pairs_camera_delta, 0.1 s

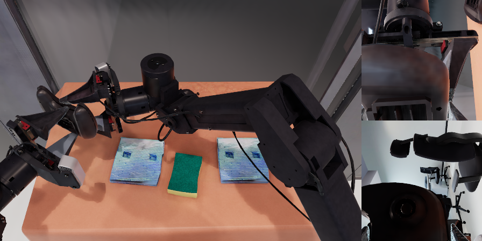R -211 -13 567, -96 21 -16, 1 63 78, 69. L -220 6 552, 51 -68 53, 0 62 79, 69. Camera 649, 0 -62 -79

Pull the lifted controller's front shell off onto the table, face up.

R: position x=+1 y=-3 z=+2 rotation rx=+0.1 ry=+0.6 rz=+0.8 grip=-41 | L: position x=-2 y=+0 z=+1 rotation rx=-0.2 ry=-0.2 rz=-0.5 grip=-41
